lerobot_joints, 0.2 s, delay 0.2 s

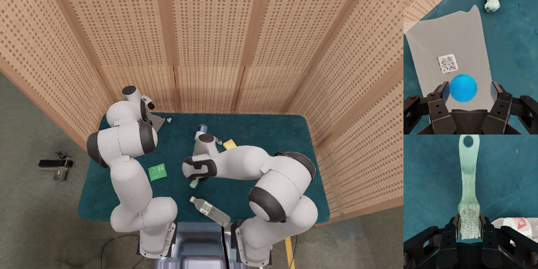R joints 31 1 17 -151 27 143 8, 238 68 105, -27 11 -96, -46 -89 2, 27. L joints 15 19 1 -123 -4 144 8, 555 410 114, 4 -3 -100, -55 -83 0, 61. Camera -134 34 1268, 49 2 -87, 7 -100 2
{"right_j1.pos": 30.9, "right_j2.pos": 1.0, "right_j3.pos": 16.6, "right_j4.pos": -151.1, "right_j5.pos": 26.6, "right_j6.pos": 143.2, "right_j7.pos": 7.5, "right_grip.pos": 32, "left_j1.pos": 14.8, "left_j2.pos": 19.2, "left_j3.pos": 1.4, "left_j4.pos": -123.2, "left_j5.pos": -3.9, "left_j6.pos": 144.2, "left_j7.pos": 8.0, "left_grip.pos": 72}

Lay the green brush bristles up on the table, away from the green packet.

{"right_j1.pos": 28.3, "right_j2.pos": -7.4, "right_j3.pos": 13.2, "right_j4.pos": -159.6, "right_j5.pos": 29.5, "right_j6.pos": 142.0, "right_j7.pos": -1.8, "right_grip.pos": 0, "left_j1.pos": 15.3, "left_j2.pos": 20.4, "left_j3.pos": -0.7, "left_j4.pos": -122.9, "left_j5.pos": -8.1, "left_j6.pos": 147.0, "left_j7.pos": 8.8, "left_grip.pos": 72}
